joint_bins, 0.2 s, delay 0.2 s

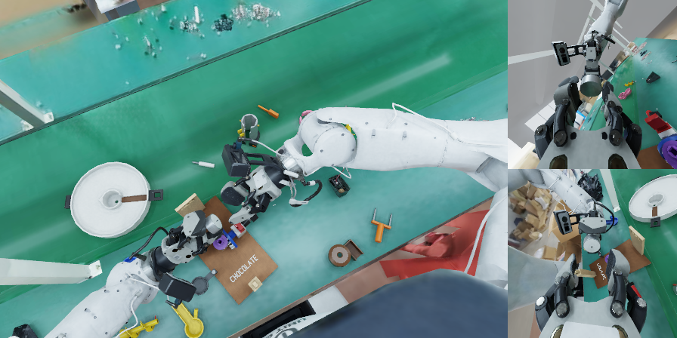R joints 6 -37 -14 -105 22 -32 30, 351 -6 281, -12 92 -38, 85 -10 -52, 56. L joints 23 -47 21 -84 62 35 72, 344 44 258, 9 -90 43, -52 -41 -75, 39. Camera 216 4 910, 29 -14 -95, -44 -90 0

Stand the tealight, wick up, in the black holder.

126 126 128 127 127 132 125 120 128 128 128 128 128 128 128 0
